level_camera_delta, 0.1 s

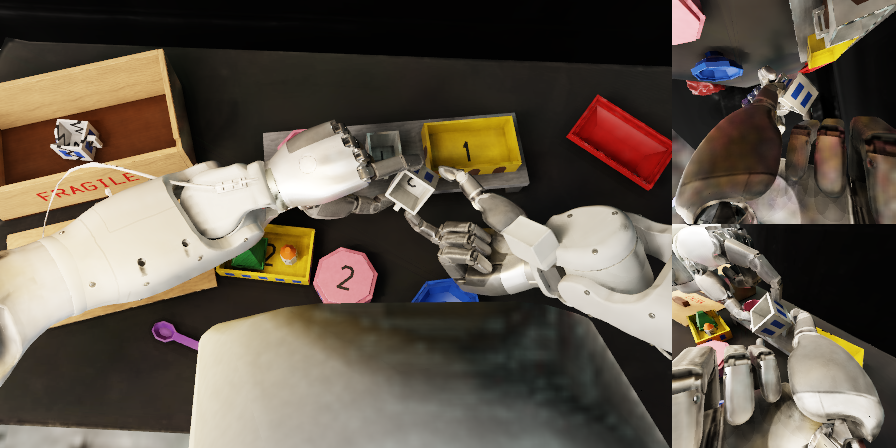R 117 657 240, -78 -7 62, 46 -73 50, 65, tips -63 -52 202, -61 -129 203, -28 -75 100, -8 -78 93, 10 -86 82. L 78 646 258, 76 61 21, 46 -74 49, 44, tips -50 70 197, -49 124 198, -26 77 97, -6 79 93, 13 86 84. Camera 783, 0 96 30, 100 0 0

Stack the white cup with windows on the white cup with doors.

R524502481501500499506t500500500i500500500 L500500500500500500456
